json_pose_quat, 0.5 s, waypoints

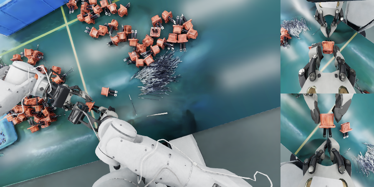R 276 7 68, 43 41 -80, 66 -75 -2, 0. L 325 51 90, -62 -62 -48, -71 70 0, 34. Camera 209 -269 713, 14 17 -98, -32 -93 -21
{"right": {"position": [0.276, 0.007, 0.068], "rotation": [0.121, -0.889, -0.334, -0.288], "gripper": 0.000}, "left": {"position": [0.325, 0.051, 0.090], "rotation": [0.471, 0.329, -0.794, 0.198], "gripper": 0.034}}

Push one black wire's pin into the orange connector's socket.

{"right": {"position": [0.277, 0.007, 0.070], "rotation": [0.121, -0.890, -0.332, -0.288], "gripper": 0.012}, "left": {"position": [0.325, 0.050, 0.091], "rotation": [0.472, 0.329, -0.794, 0.198], "gripper": 0.000}}
